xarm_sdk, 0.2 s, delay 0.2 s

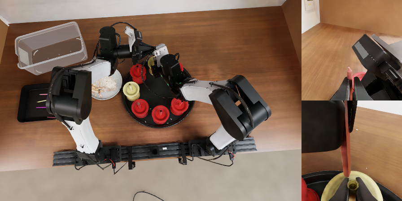R 404 -34 114, 83 32 -45, 36 -93 0, 9. L 409 -17 189, 10 -99 -10, -98 -11 13, 3. Camera -8 11 812, 29 -1 -96, -7 -100 -1
right.set_servo_cartesian([404.4, -34.3, 114.2, -179.5, -63.1, 20.5])
right.set_gripper_position(85)
left.set_servo_cartesian([408.7, -16.6, 188.8, 127.4, -80.4, -31.3])
left.set_gripper_position(31)

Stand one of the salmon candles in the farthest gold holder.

right.set_servo_cartesian([403.0, -33.2, 113.1, -180.0, -62.8, 21.1])
right.set_gripper_position(38)
left.set_servo_cartesian([408.8, -20.7, 179.4, 124.6, -80.3, -29.3])
left.set_gripper_position(0)
